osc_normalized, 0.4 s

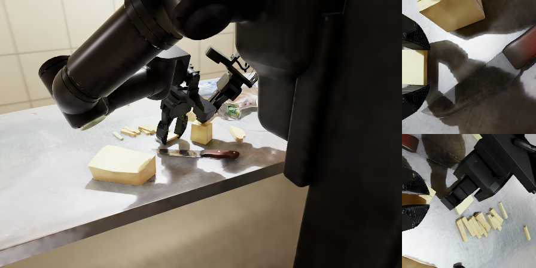R 391 8 75, 25 60 -76, 93 -37 0, 14. L 412 109 17, 27 10 -96, -34 94 0, 52. Camera -426 426 504, 79 -40 -47, -45 -89 0

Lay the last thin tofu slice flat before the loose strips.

[0.000, 0.000, 0.000, 0.000, 0.000, 0.000, 0.73, -0.001, -0.002, -0.003, 0.002, 0.000, 0.005, -0.19]
